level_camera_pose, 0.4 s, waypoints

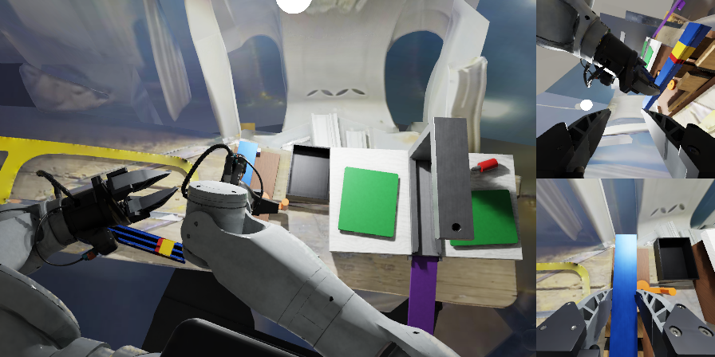R -53 906 244, 7 91 42, 98 0 -18, 34. L -165 833 246, 93 1 37, 7 98 -20, 48. Camera 992, 0 96 29, 100 0 0
R487727311507591542598500482034 L459708312593501537507598480048

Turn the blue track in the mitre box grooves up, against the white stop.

R491722307483589542595527482000 L459708311593501537507598480047
